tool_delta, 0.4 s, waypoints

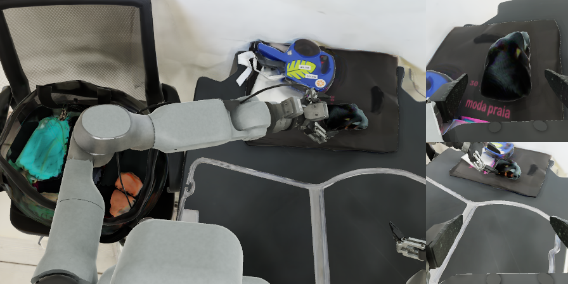R 423 1167 321, -24 60 76, 95 1 30, 100. L 314 1324 636, 76 57 30, 20 24 -95, 90. Camera 1390, 0 92 39, 100 0 0

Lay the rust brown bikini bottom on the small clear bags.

L539495359502485473499
